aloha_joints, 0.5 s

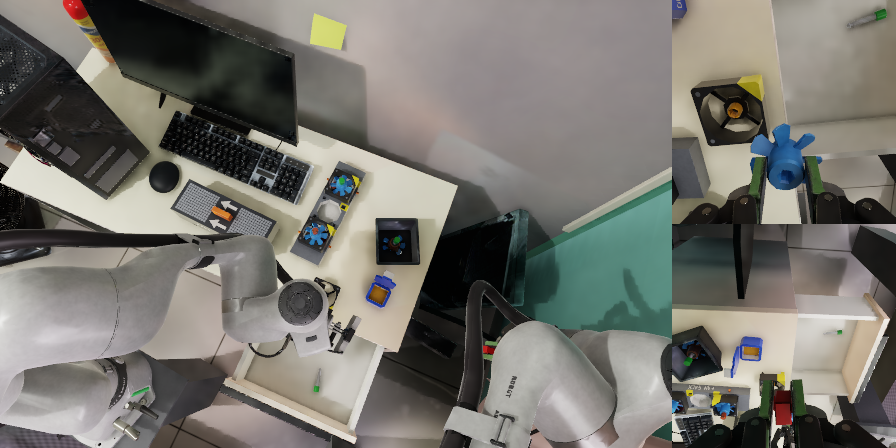R joints -13 -15 -3 -129 13 106 61, 433 -376 326, -5 26 -96, -98 -18 0, 12. L joints 17 8 -61 -140 18 142 34, 348 -22 123, 4 5 -100, -100 0 -4, 27. Camera 294 -122 1147, 26 13 -96, 47 -88 1
[0.304, 0.144, -1.060, -2.446, 0.313, 2.486, 0.599, 0.32, -0.233, -0.266, -0.055, -2.251, 0.232, 1.857, 1.063, 0.14]

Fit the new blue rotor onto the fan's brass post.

[0.218, 0.376, -0.889, -2.263, 0.461, 2.452, 0.510, 0.00, -0.233, -0.266, -0.055, -2.251, 0.232, 1.857, 1.063, 0.00]
